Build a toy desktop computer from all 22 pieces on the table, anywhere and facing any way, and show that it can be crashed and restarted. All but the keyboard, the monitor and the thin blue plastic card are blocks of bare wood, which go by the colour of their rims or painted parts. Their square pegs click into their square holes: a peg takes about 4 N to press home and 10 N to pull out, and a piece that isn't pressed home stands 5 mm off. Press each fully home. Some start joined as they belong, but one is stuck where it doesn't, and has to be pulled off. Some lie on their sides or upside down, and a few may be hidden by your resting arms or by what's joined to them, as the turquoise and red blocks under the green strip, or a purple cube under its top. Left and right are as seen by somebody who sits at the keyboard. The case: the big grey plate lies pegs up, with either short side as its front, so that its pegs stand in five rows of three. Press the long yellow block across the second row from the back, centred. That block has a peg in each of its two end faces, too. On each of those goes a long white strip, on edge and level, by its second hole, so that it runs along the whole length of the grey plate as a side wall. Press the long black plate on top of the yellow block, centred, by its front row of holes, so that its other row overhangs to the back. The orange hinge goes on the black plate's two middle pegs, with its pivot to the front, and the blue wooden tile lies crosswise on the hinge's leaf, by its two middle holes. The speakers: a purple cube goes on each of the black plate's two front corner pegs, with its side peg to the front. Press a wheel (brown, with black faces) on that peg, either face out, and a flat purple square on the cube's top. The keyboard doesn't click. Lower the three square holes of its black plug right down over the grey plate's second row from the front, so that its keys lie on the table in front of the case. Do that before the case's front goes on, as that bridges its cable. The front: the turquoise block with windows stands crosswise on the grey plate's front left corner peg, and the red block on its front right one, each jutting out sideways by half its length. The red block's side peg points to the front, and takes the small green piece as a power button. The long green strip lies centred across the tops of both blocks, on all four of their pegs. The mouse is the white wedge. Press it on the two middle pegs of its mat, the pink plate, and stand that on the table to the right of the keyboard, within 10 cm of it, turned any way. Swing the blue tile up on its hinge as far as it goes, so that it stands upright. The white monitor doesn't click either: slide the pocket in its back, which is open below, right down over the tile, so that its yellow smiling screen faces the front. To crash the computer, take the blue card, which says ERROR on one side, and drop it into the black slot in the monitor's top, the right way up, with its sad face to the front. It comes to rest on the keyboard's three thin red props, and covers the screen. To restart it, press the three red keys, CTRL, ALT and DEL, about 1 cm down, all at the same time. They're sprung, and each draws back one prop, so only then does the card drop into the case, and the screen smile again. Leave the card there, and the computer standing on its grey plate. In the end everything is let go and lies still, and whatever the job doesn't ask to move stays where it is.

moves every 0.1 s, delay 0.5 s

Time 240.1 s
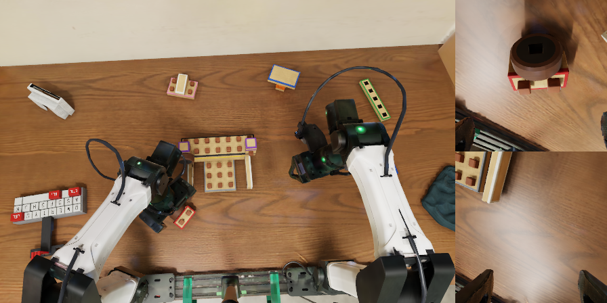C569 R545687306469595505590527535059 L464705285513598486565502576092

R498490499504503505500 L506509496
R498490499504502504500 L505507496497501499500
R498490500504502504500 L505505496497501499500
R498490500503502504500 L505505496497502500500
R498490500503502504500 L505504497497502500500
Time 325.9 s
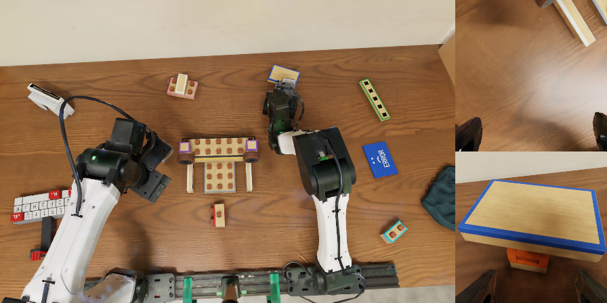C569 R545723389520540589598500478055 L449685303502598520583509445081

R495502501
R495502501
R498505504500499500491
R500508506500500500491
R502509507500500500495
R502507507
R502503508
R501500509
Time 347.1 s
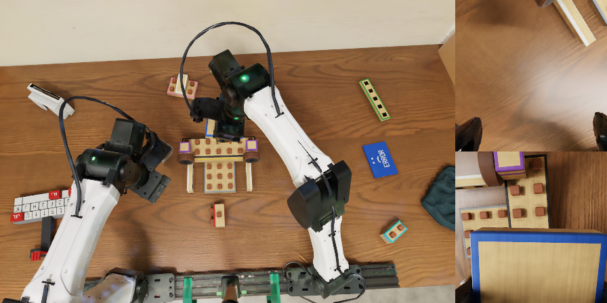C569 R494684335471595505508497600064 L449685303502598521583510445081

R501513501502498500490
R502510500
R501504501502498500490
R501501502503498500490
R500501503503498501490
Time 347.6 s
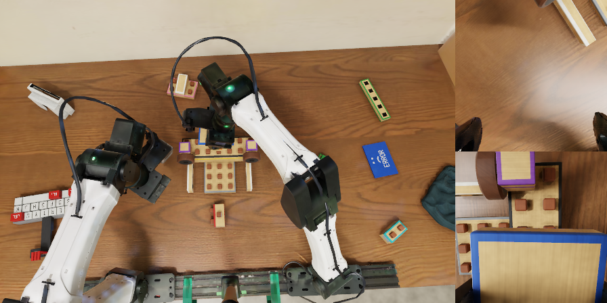C569 R489694333472596502503499600064 L449685303502598521583510445081

R501502502502498500490
R501501502502498500490
R500499502503498501490
R500499502
R501496502
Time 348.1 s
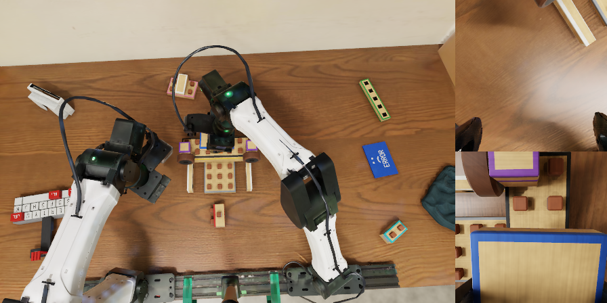C569 R489700333472596501502500600064 L449685303502598521583510445081

R500492503
R500492503
R500492503
R500492503
R500492503
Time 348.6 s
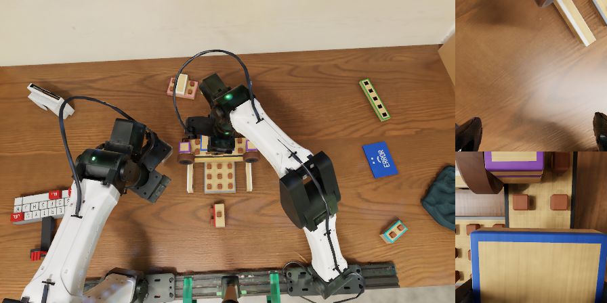C569 R490703333472596501501500600064 L449685303502598521583510445081

R500492503
R500492503
R500492502
R500493502
R500493502
R500493502
R501493502
R501493502
R501493502
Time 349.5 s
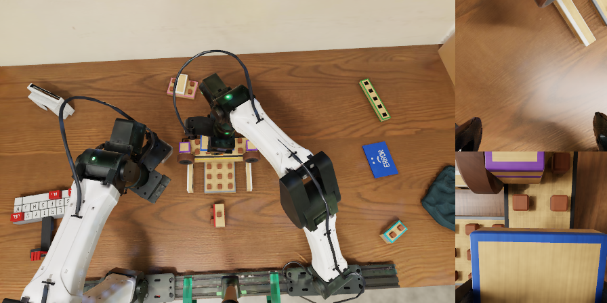C569 R489703333472596501499499600064 L449685303502598521583510445081

R501493502
R501493502
R501493501
R500493501
R500493501
R501494501
R501495501
R501495501
R500495501
R501497501501500499490
R503500502
R502500502
R502500502
R502502501500500498490
R502505501
R502505501
R502508500499500498490
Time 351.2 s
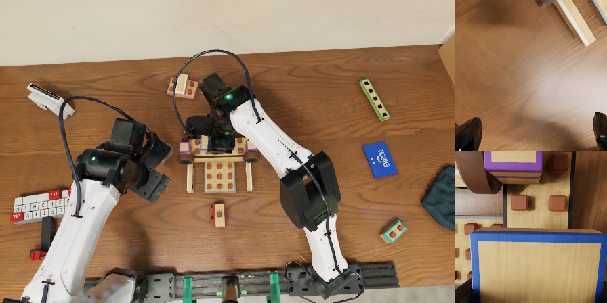C569 R489703333472596502499498600064 L449685303502598521583510445081

R502511500498500498490
R502511500498500498490
R502514499497500497490
R502517499496500497490
R502517499496500497490
R502520499496500497490
R502522499495501496490
R502521499495501497490
R502522499495501496490
R500500500500500500490
hold
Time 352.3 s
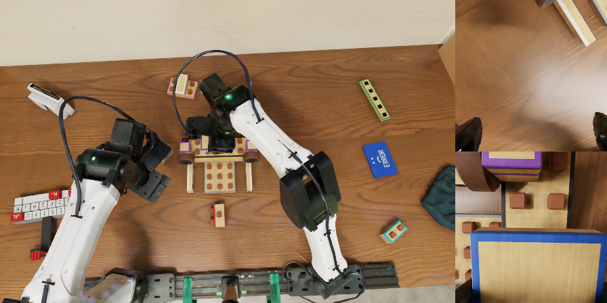C569 R490703334473596502499498600064 L449685303502598521583510445081

hold
hold
hold
R501501501
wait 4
R500504500500501499490
R500507500499501499490
R501507500
R501510500498501498490
R501513499497501498490
R501513499497501498490
R501516499497501497490
R502519499496501497490
R502519499496501497490
R502522498496501497490
R502524498495501496490
R502524497495501496490
R502524497495500497490
R500500500500500500490
hold
hold
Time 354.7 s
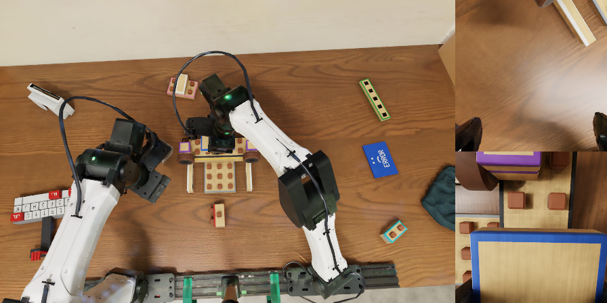C569 R490705334474597501498498600064 L449685303502598521583510445081

hold
R501508498498500499490
R502515497497501498490
R502519496496500498490
R503524495495500497490
R504528494494500496490
R504533493493500495490
R505537492492500495490
R505540491492500494490
R506541490492500494490
R506543489491500493490
R506545489491500493490
R507546488490500493490
R507545487490500493490
R507545488489500493490
R507545488487500493490
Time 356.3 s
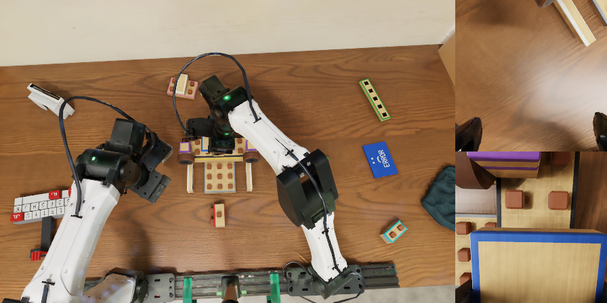C569 R490706334474597501498499600064 L449685303502598521583510445081

R507545487490500493490
R507545487494499493490
R507545486492500493490
R507545487490500492490
R506545487489500492490
R506545488490500492490
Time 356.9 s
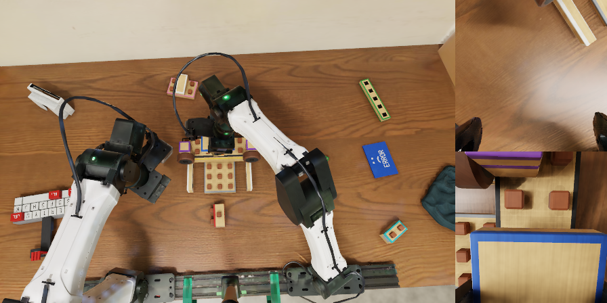C569 R490707334475597500498499600064 L449685303502598521583510445081

R507545488490500492490
R507545488490500492490
R507545488490500492490
R507545488490500492490
R507545488490500492490
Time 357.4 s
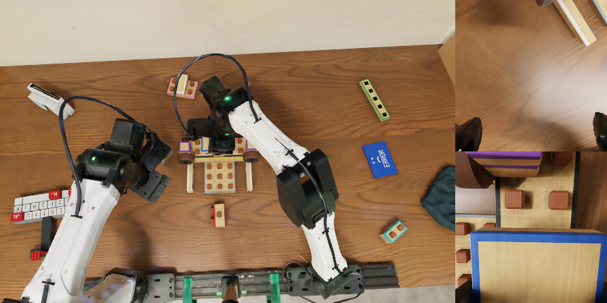C569 R490707334474596501498499600064 L449685303502598521583510445081

R507545488490500492490
R505532491493500494490
R503520495496500496490
R501507498498500499490
R499495502501500501490
R499496502501500501522
R499496502501500501522
R499497501501501501518
R499497501
R499497501
R500497500
R501497499496501505500
R502497498491501509500
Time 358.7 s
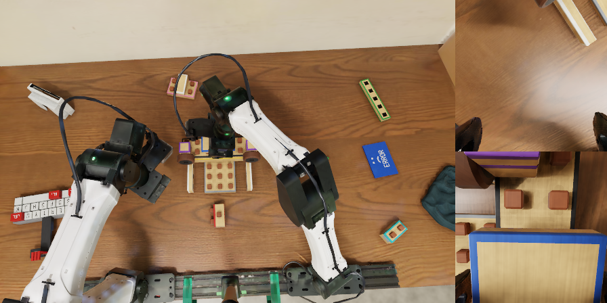C569 R490707334474596501498498600084 L449685303502598521583510445081

R502494497488501513500
R502491500487502516500
R499493500486502518500
R496495498485501518500
R495501497488500513500
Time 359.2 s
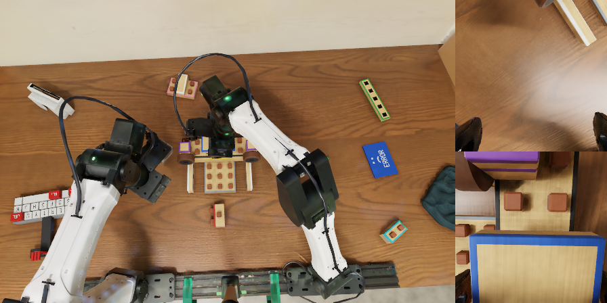C569 R490707334472596500498500600084 L449685303502598521583510445081

R494504497492499509500
R494505498495499505500
R496506499496499503500
R497507500497500502460
R498509499496500501460
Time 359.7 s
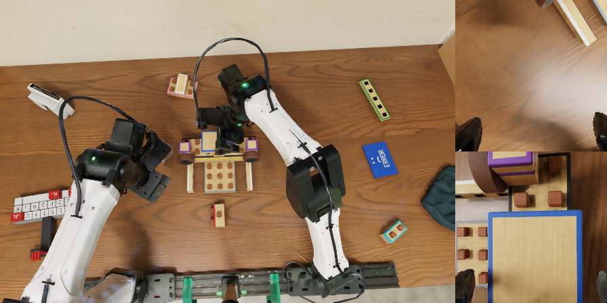C569 R492701334456589488501514599084 L449685303502598521583510445081

R499510498496500501460
R499511496495500500460
R501513494494500499465
R500519489493499497484
R500522485491498496500
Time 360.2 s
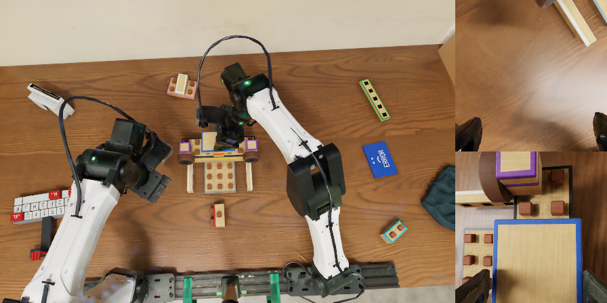C569 R491700335451586486500516599054 L449685303502598521583510445081

R499520489493498497500
R499519492494499497500
R499519493495499498500
R499519493495499498500
R500519492494499497500
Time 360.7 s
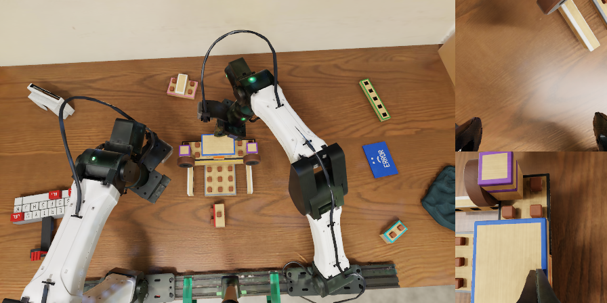C569 R491697337448585488501514599000 L449685303502598521583510445081

R499518492495499498500
R499518493495499498500
R499518492495499498500
R499517493495499498500
R499517493495499498500
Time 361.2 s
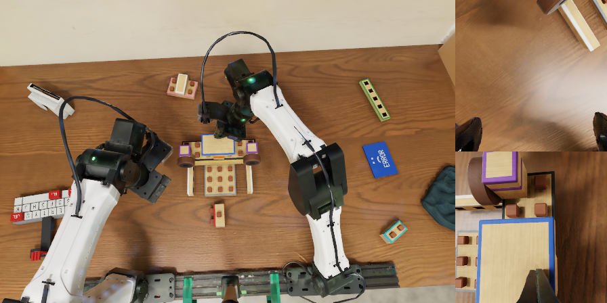C569 R491698336449585487501516599000 L449685303502598521583510445081

R499516493495499498500
R499516493495499498500
R499516493495499498500
R499516493495499498500
R499516493495499498500
R499516494496499498500
R499514495496499498500
R499514495496499498500
R499503493497499499500
R499491491498499499500
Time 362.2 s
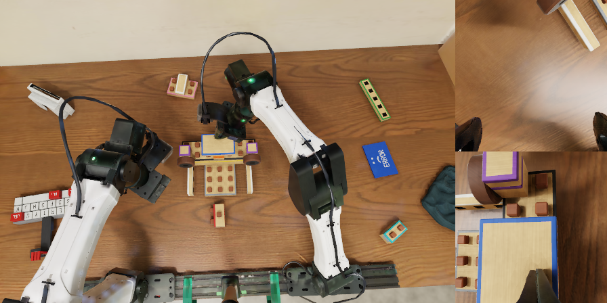C569 R491699336449585486501516599000 L449685303502598521583510445081

R499485488498498499540
R498479488499498499540
R498481497503499500540
R500484506506500501540
R501488507505500501537
R502493507505501500517
R503496508504501499500
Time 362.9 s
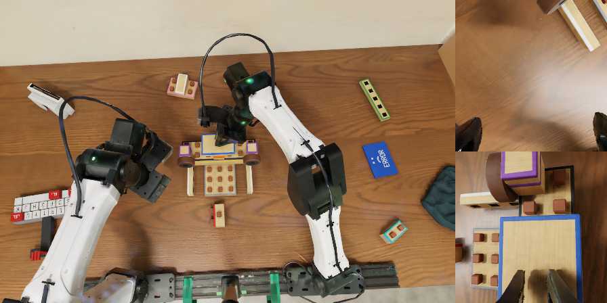C569 R492698331451585480499523597027 L449685303502598521583510445081

R503496506503501499500
R502495505
R501494505
R501494505
R501494505
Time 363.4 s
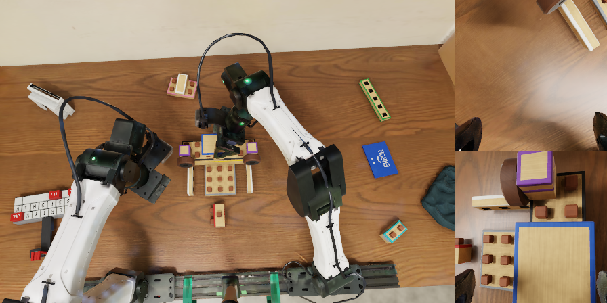C569 R491697330451584479498523597084 L449685303502598521583510445081

R501494505
R501494505
R501494505
R501494505
R501494505
R501494505
R500494505
R500494504
R500495503
R501495503
R501495502
R500495503
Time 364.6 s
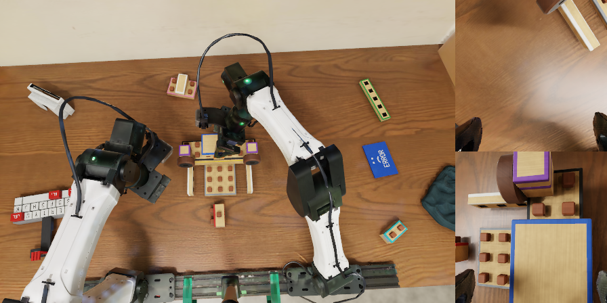C569 R491697330452585480498522597084 L449685303502598521583510445081

R500495503
R500496503
R500496502
R500496502
R501496502
R501496502
R500496502
R500496502
R500502502
R501506502
R501510501
R502511498
R502510499
R502510500
R502510500
R503512500
R503510499
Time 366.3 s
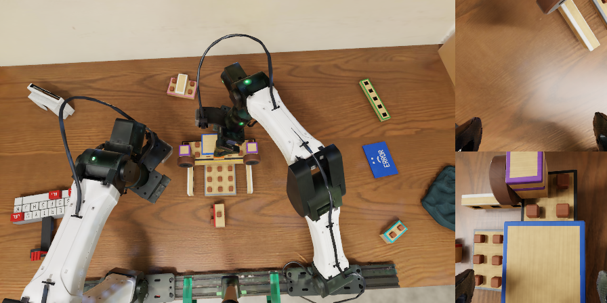C569 R491698331451585481498520598084 L449685303502598521583510445081

R502508499
R502507499
R502506499
R502507499
R502507499500500500460
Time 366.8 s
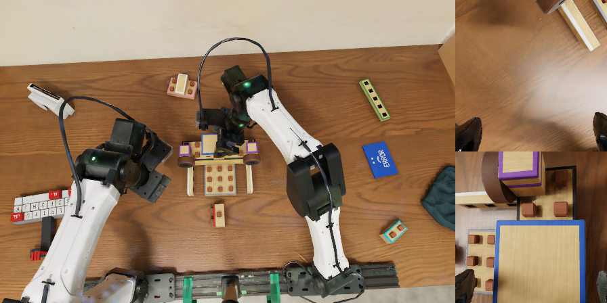C569 R491701331451585482498520598084 L449685303502598521583510445081

R502506499500500500460
R502505498499500499460
R502506497499500499460
R503505498499500499460
R503506498
R503505498
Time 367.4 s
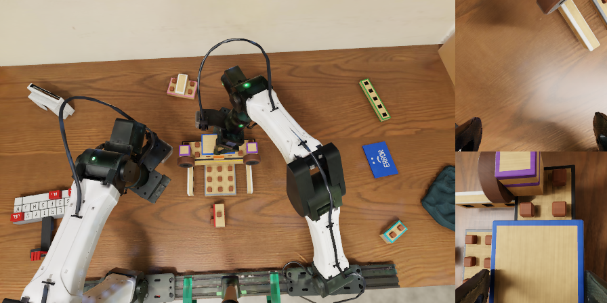C569 R491701332450585482498519598064 L449685303502598521583510445081

R503505498
R503505498
R503505498
R503505498
R503505498
R503505498
R502503497503500499490
R501501497508500499490
R501499498511500499490
R501498499513501498490
R500497498517501497490
R500497497522501497490
R501497496524501497490
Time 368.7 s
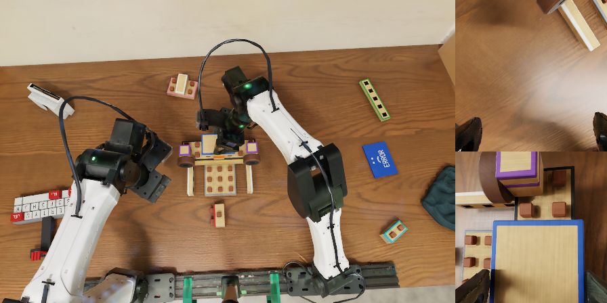C569 R491701332449585484498517599064 L449685303502598521583510445081

R501497496525502497490
R501498496525502497490
R501498496525502497490
R502499495524502497490
R502500495524502497490
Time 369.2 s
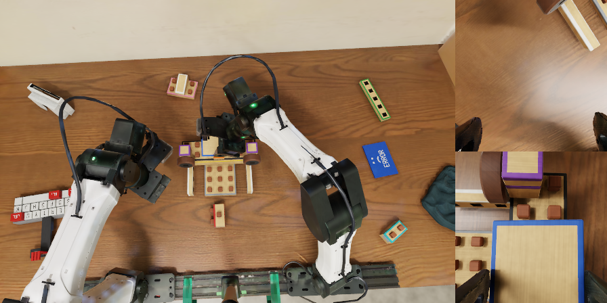C569 R491700330447585504498494600064 L449685303502598521583510445081

R502500494524502497490
R502501494524502496490
R503501494524503497490
R503501494524503497490
R504502493523503497490
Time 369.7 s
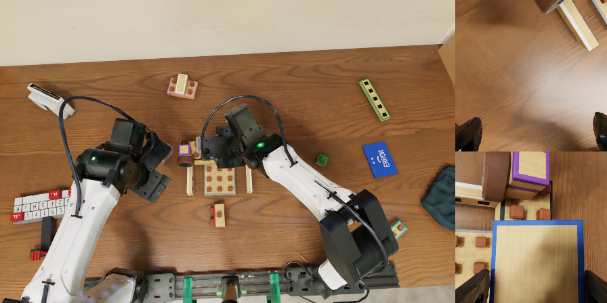C569 R490699328446577535499458591064 L449685303502598521583510445081

R504502493523503497490
R505503493523503497490
R504503493523502497490
R503504494523502497490
R502505494523502496490
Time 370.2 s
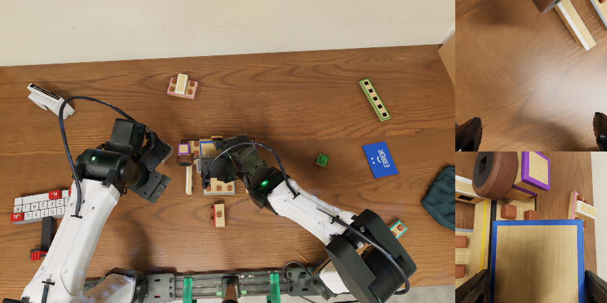C569 R490699326446558561500427569064 L449685303502598521583510445081

R502505494523502496490
R501506494522502496490
R501505496514502496490
R500504498506502496490
R502501501502502497490
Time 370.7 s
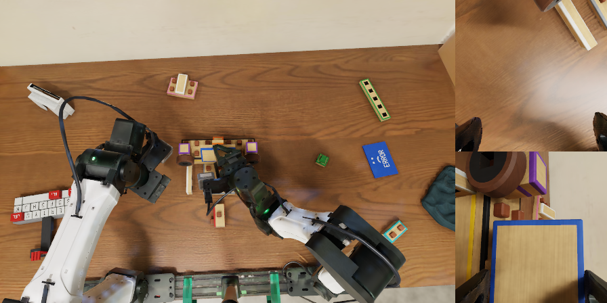C569 R491699324446531578503408538064 L449685303502598521583510445081

R502501501501502498490
R502501501
R502501501
R502501501
R502501501
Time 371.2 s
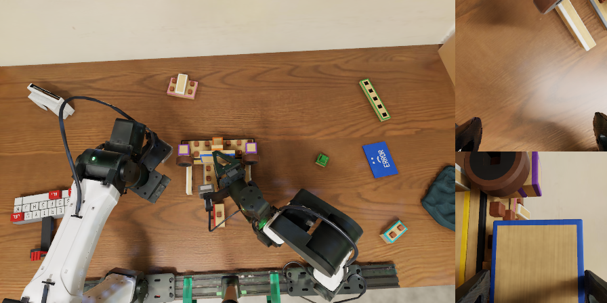C569 R490700322446513583502401516064 L449685303502598521583510445081

R502501501
R502501501
hold
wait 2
R500501500500500499522
R500501500500500499522
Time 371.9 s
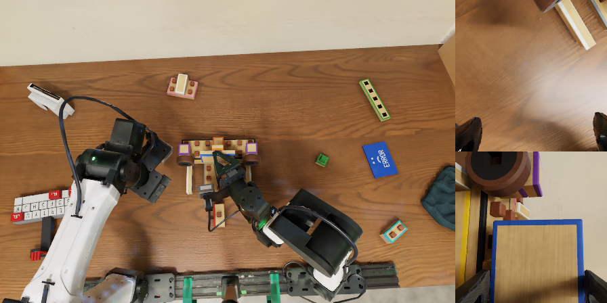C569 R491700322447513584501401516064 L449685303502598521583510445081

R500500500500500500518
R498498500
R497496500500499503500
R496496500500498503500
R501491490499499504500 L500500500499498498500
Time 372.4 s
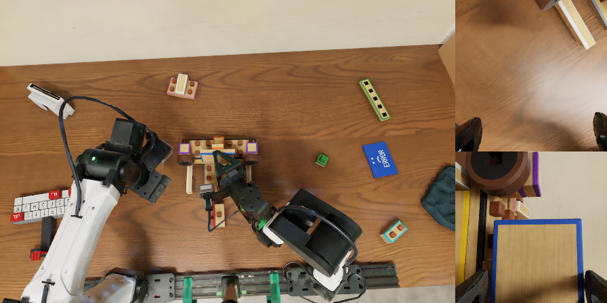C569 R491701322448513584500401515075 L449685303502598521583510445081

R506488479498499504500 L499499500498495497500
R506482480494502504500 L499498500498493496500
R505480488490506503500 L497498501497492495500
R504471497491509506500 L495496502497491495500
R503465501492511509500 L495495502497491494500
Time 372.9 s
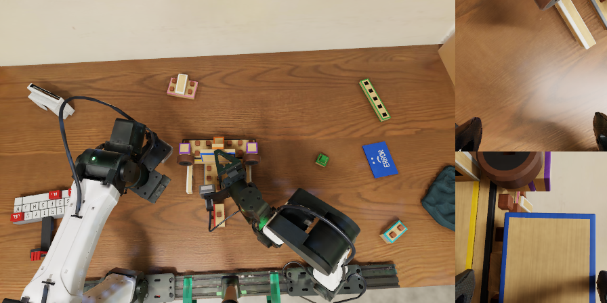C569 R492702322450515585497401515084 L449685303502598521583510445081

R503462505492513510500 L493495503498491494500
R504461506492513510500 L492495503498491494500
R508461507492514511476 L490495502497491494500
R510461508491514511476 L490495503497491494500
R517462511490516510488 L488496503497491493500
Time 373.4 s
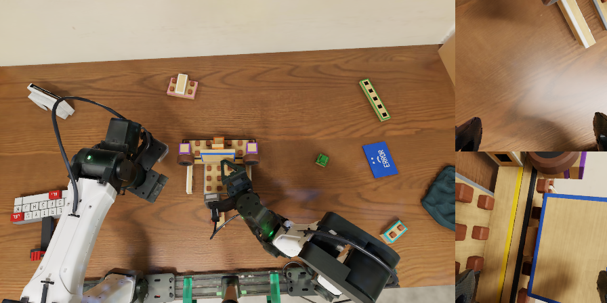C569 R498705314458534584485406531084 L448685302504598518587505451081

R522462513490517510500 L487496503498492493500
R528464515490518509500 L486496503498492494500
R530467516489518509500 L486496503498493494500
R517470514494513511500 L491496503498496495500
R515473513495511511500 L491497503499497495500
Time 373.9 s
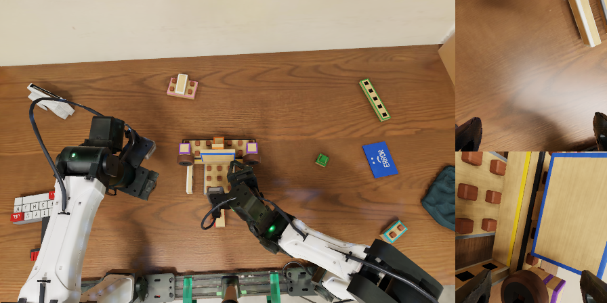C569 R506702313476554581483416551061 L443683302508598516593499462081

R521477511492511509500 L490497503499496495500
R520478512493510508500 L490497503499497496500
R520480514493510508500 L489497503499497496500
R523486513490511506500 L488498503499496495500
R522489512491510506500 L489498503499497495500
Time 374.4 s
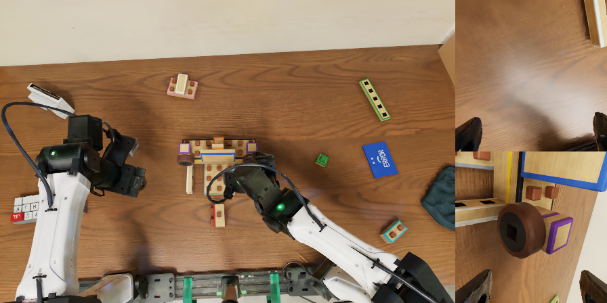C569 R521697317498569572491428569061 L437683301512598514596492474081

R522490513492510506500 L489498503499497495500
R526491513491510504500 L489498503499496495500
R522492513492509504500 L490498503499497496500
R523494514491509503500 L490499503499496495500
R526495513490511503500 L488499503499496495500
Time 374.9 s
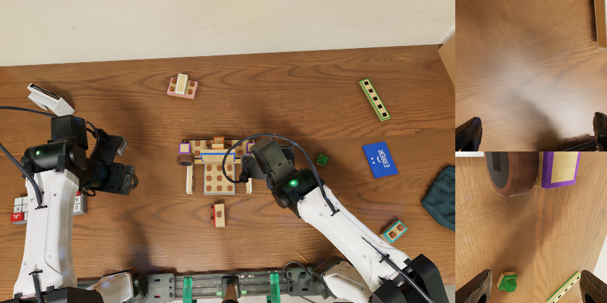C569 R535695320512580559500441580061 L432683301515598514597488481081

R521495513493509503500 L490499503499497496500
R521498513492510502500 L490499503499496495500
R525500513489512501500 L490499503499495495500
R528504514487515500500 L488500503499494494500
R527506514488516499500 L489501503499494494500
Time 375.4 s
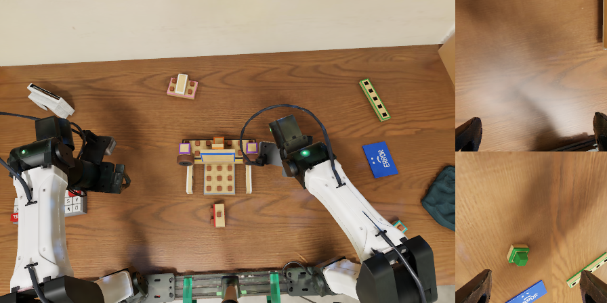C569 R549696322524588541510456589061 L427683301518598513598484489081

R523508512488517498500 L491501503499494494500
R520508512489518497500 L493500503499493494500
R516510510489519495500 L494500504499493494500
R512509509490519495500 L495499504499492493500
R507504509496516497500 L497499504499494494500
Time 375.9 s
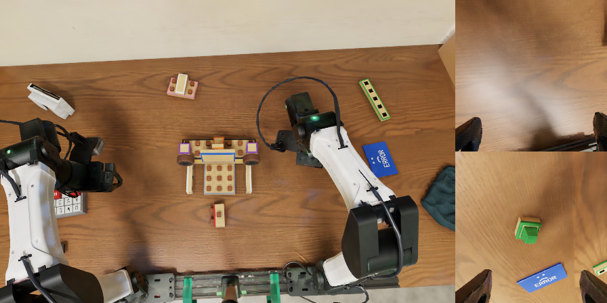C569 R562701325534593516521476595061 L422684300521597512598479498081

R504503509501513498500 L499498504499495495500
R503502507504510499500 L500498504499496496500
R503503505503508500500 L499498503500496497500
R503504503503508500500 L499498503500496497500
R502505504503507500500 L499498503500496497500
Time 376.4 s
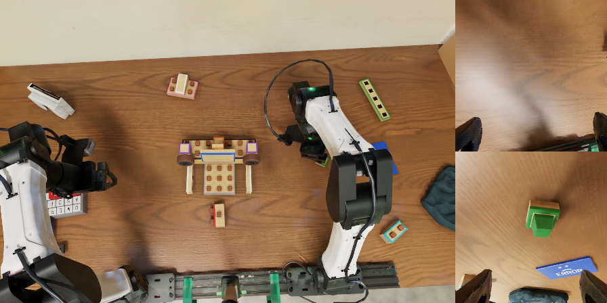C569 R569708326543589484536499593061 L419685300525596512596474506081

R502505504502507500500 L499499503500496497500
R502506503502507500500 L499499503499496496500
R502504503502507501500 L499499503499497497500
R501500504504506501500 L499499503500498497500
R501498505504506501500 L499498503500498498500
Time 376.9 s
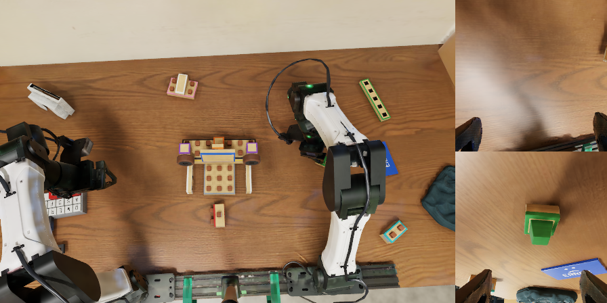C569 R570711327545587480541500591061 L419685300527596512595472510081

R500498505504505501500 L499498503
R500497504504505501500 L499498503
R500497504504505501500 L499498503
R500497504504505501500 L499498503
R500497504504505501500 L499499502
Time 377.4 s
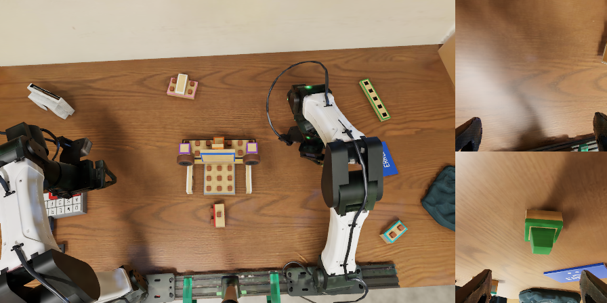C569 R571714326546586477543501590061 L419685300528595512595471512081

R500497504504505501500
R499497504503505502500
R499497504503503502500
R498498504502502502500
R497499502
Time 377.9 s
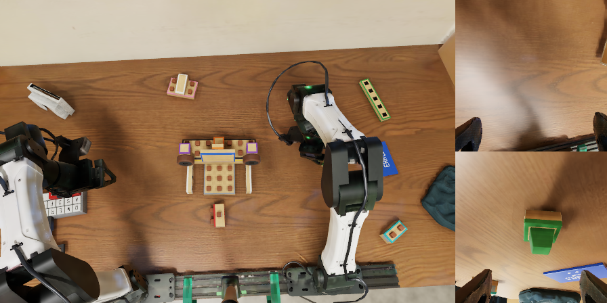C569 R571714326546586477543501590061 L418685301529595512594470513081

R497499502
R497499502
R497499502
R497499502
R498499502
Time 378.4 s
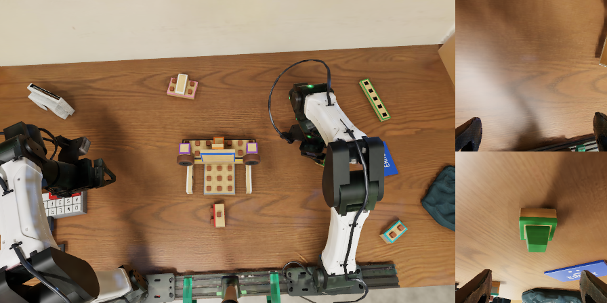C569 R572713327545586477546499589061 L418685301529595512594469514081

R498499502
hold
hold
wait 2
R503508498
R505516497
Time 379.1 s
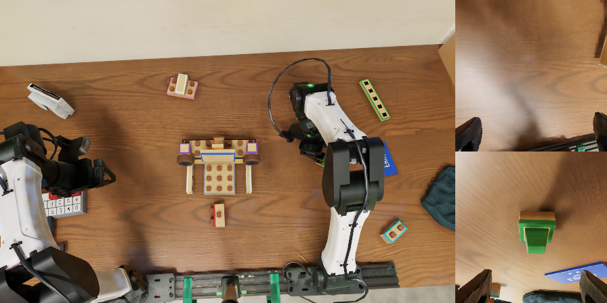C569 R571713328544587478547499588061 L418685301529595512594469514081

R506522494
R506523489496500499500
R505521489496499499500
R504515490496499499500
R504513491496499499500
R504513492497499499500
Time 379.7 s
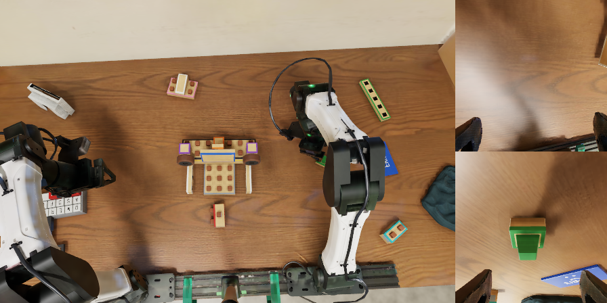C569 R571715329543588481548496588061 L418685301529595512594469514081

R504514491496499499500
R505514490496499499500
R505514491496498499500
R504513491496498499500
R503510491496498499500
